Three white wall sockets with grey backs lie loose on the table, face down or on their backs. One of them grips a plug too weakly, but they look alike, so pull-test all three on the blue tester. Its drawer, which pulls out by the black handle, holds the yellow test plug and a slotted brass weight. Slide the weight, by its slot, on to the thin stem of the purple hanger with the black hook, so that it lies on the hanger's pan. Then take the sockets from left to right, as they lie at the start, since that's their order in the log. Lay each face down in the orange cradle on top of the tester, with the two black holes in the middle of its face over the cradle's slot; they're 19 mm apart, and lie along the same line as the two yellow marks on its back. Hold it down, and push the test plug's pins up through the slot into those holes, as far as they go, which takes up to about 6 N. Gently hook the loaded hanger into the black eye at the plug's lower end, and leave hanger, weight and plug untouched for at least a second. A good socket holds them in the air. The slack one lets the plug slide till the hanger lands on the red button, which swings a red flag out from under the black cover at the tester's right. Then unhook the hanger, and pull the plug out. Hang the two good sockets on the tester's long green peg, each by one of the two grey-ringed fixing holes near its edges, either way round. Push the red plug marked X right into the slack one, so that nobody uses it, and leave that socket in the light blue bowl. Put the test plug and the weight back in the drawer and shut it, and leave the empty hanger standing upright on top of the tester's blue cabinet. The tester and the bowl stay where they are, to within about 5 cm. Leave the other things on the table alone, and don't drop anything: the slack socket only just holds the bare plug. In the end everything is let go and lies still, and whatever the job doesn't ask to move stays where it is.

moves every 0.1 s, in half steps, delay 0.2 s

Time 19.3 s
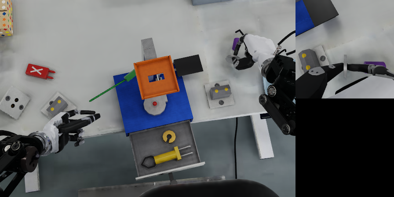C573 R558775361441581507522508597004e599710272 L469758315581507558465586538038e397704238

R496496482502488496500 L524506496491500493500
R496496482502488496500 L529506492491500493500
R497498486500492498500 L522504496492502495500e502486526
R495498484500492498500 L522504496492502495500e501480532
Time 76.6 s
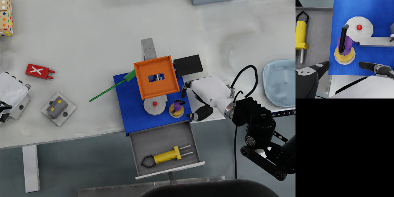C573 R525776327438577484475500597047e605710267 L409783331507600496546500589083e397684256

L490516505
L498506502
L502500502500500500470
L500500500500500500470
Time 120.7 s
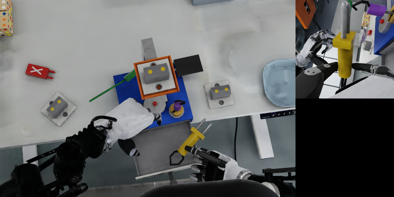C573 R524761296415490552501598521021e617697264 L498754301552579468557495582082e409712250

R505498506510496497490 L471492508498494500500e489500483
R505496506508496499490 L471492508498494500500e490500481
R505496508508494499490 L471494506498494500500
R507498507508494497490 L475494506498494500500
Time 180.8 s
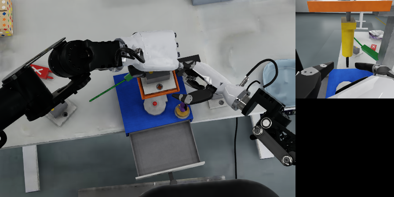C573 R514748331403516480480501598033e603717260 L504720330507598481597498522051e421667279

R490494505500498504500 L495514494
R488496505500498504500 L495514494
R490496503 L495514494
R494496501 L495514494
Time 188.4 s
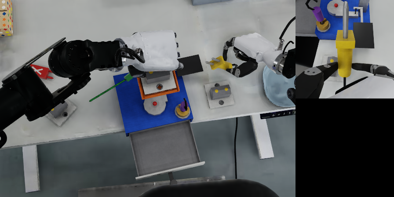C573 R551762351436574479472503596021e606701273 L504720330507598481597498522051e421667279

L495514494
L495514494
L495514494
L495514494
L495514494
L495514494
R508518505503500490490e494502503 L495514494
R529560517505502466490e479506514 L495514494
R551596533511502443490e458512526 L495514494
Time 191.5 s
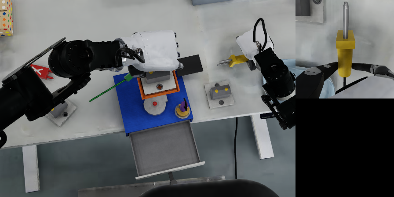C573 R570783365501600500472500596020e591704281 L504720330507598481597498522051e421667279

R506512497501502492490 L495514494
R506512497503500494490 L495514494
R508512497503500494490 L495514494
R508512495501502494490 L495514494
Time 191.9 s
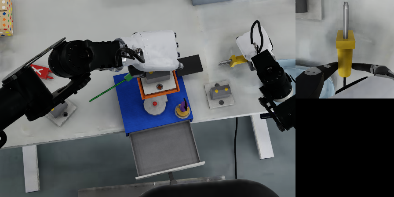C573 R571785365506600502472500596020e590704281 L504720330507598481597498522051e421667279

R506512497501502494490 L495514494
R506512497501500492490 L495514494
R506512495503500492490 L495514494
R504508496 L495514494
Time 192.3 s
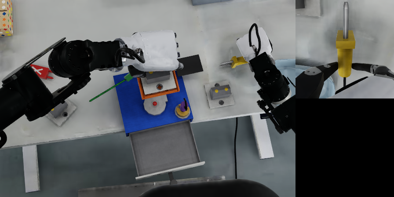C573 R572786365510599503473500596020e590705281 L504720330507598481597498522051e421667279

R502506496 L495514494
R502504498 L495514494
R502504496 L495514494
R500504496 L495514494
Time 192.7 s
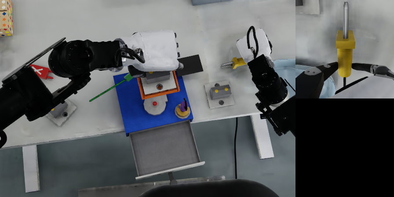C573 R572787365512599504473499596020e589706280 L504720330506598481597498522051e421667279

L495514494
L495514494
L495514494
L495514494
L495514494
L495514494
L495514494
L495514494
L495514494
L498506498
L500498502
L500498500498498504523
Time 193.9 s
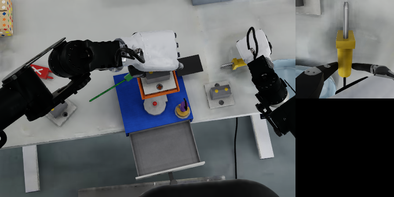C573 R572787364512599504473499596020e589706280 L504720330506598481597498522051e421667279

L500500500498498502523
L500500500500500500514
L500500500500500500505
hold
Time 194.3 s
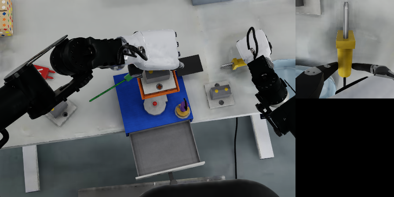C573 R572787364512599504473499596020e589706280 L504720330505598480597500523063e422666280

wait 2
L501476492
L501452484
L478450502504492500500
L452464522504484502500
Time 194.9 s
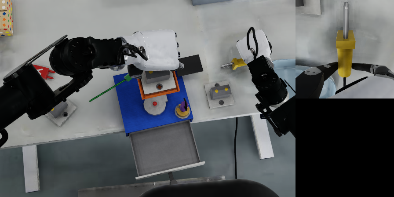C573 R572787364512599504473499596020e589706280 L504715329505598479597500523064e421665279

L447476528504482502500
L450498524504482502500
L446522521504478504500e472498481
L440534523504476504500e472504481
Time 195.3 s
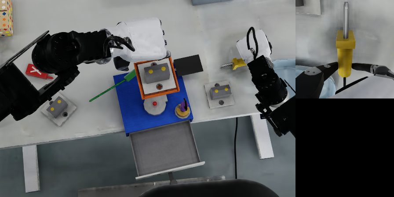C573 R572787364512599504473499596020e589706280 L494711333505598483594501534064e416662276

L442542519504478504483
L446548517504480504483
L449552514503480506491
L469532507502488504500
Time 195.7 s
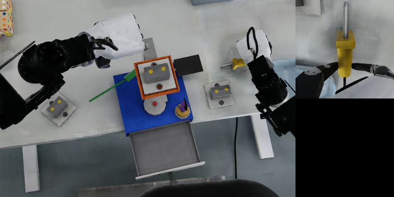C573 R572787364512599504473499596020e589706280 L484717337505599486588502548057e412663273

L469534505500488504500
L461544513502484504500
L451558514502480504500
L471536506502490502500
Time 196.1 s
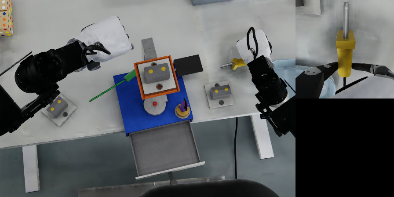C573 R572787364512599504473499596020e589706280 L475726340503599489581505559052e409667271

L471536506502490502500
L463544511502486502500
L451560512502482504500
L471536508502488502500
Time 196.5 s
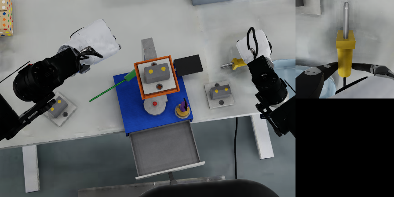C573 R572787364512599504473499596020e589706280 L468735342502600491574505567052e407671270

L471536506500488502500
L463546511502486502500
L453560512502484504500
L473538506500490502500
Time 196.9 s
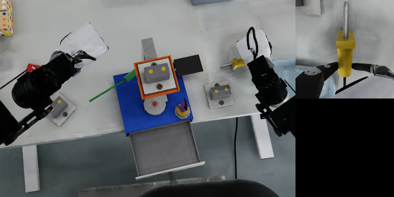C573 R572787364512599504473499596020e589706280 L460743345501600492567505574052e406675269

L473536506502490502500
L465544511504486502500
L453558512502482502500
L473536508500490500500
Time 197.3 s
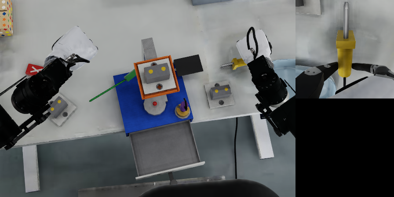C573 R572787364512599504473499596020e589706280 L455750346500600494561505579052e406679268

L471536506500490502500
L463544513502486500500e503536494
L451558512502484502500e505542492
L471536506502490500500
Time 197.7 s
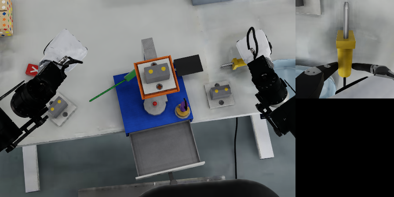C573 R572787364512599504473499596020e589706280 L446760349499600495552505585051e406684268

L471534508502490500500
L461542515502486500500
L449554514502482502500
L471534508502490500500
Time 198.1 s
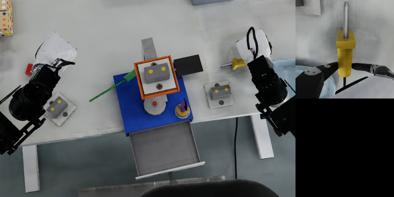C573 R572787364512599504473499596020e589706280 L440767351499600497546504589051e407689267

L469534507500490500500
L459540514502488500500
L451546514502486500500
L469532507500490500500
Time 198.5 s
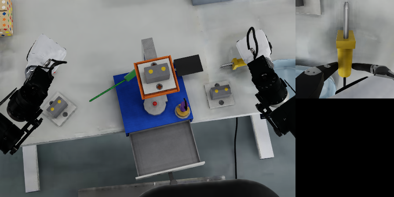C573 R572787364512599504473499596020e589706280 L432774353499600498537502593051e410694267

L475524506500492498500
L477522510502492498500
L473524508500492498500
L483520507500494498500
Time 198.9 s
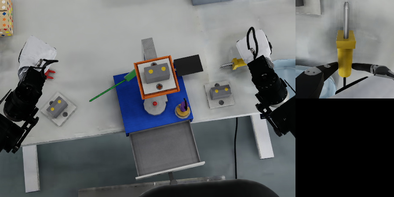C573 R572787364512599504473499596020e589706280 L423781356499600499529501596051e413698268

L486514505
L490512503500496498500
L490510503
L490510503500496500500
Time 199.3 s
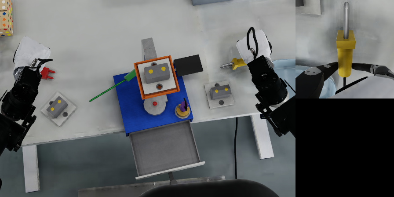C573 R572787364512599504473499596020e589706280 L420784357500600499526501597051e416700269

L490510503
L492510503502498498500
L496506502
L500504500
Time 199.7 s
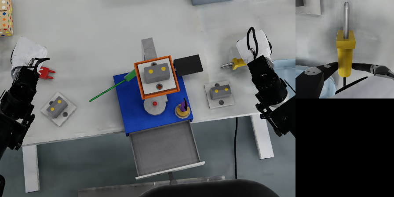C573 R572787364512599504473499596020e589706280 L418786358500600500524500597051e417702269

hold
hold
hold
hold
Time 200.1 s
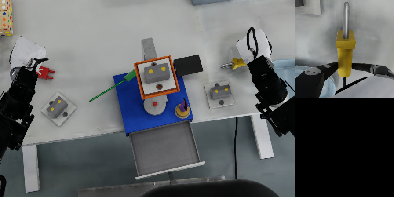C573 R572787364512599504473499596020e589706280 L418786358500600500524500597051e419703269

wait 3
L498516500
L494530499500498500500
L494538497
L494534499
L496524500
L496510500
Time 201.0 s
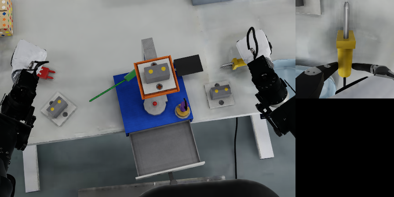C573 R572787364512599504473499596020e589706280 L417792358501600500523500597051e424706270

hold
L498500500498498500466
L498500500498498500466
L500498500500500500488
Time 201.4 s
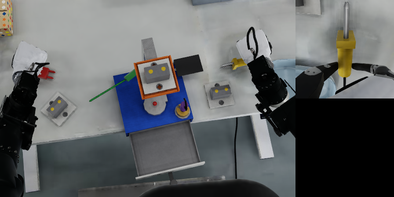C573 R572787364512599504473499596020e589706280 L417794358501600500523500597031e427708271

L500500500500500500488
L496500500500500502488
L500480500
L500460500
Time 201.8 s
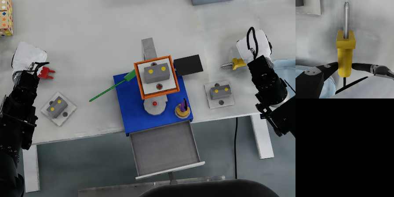C573 R572787364512599504473499596020e589706280 L417794358501600500523500597031e426707270

L496468502
L500488502
hold
hold
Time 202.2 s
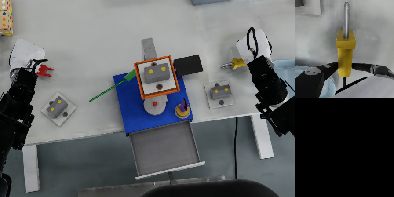C573 R572787364512599504473499596020e589706280 L417789358500600500523500597031e421704270

hold
R500504500
R500508500
R496510500
R496510498
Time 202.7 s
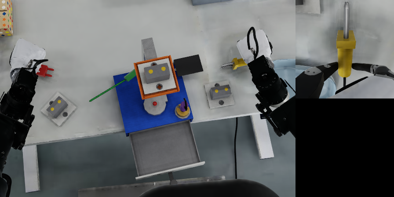C573 R573788365512599504473499596020e589706280 L417789358500600499523501597031e421704270

R496510498
R496510498
R494510497
R494510497498498500490
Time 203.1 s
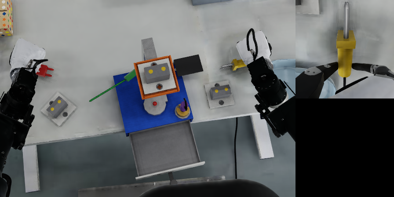C573 R573790364512599504473499596020e587707280 L417789358500600499523501597031e421704270

R496508500
R496502502
hold
hold
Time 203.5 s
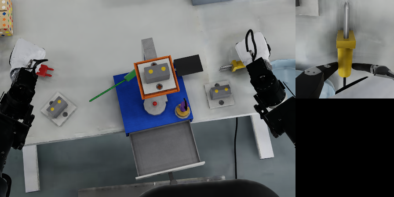C573 R573791364512599504473500596020e586708280 L417789358500600499523501597031e421704270

hold
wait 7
R500500500500500500523
R500500500500500500523
R500500500500500500514
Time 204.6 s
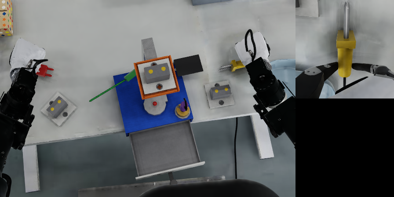C573 R572791364513599503472500596021e586708280 L417789358500600499523501597031e421704270

R504500500502500498505
R504500500
R504500500
R504498502
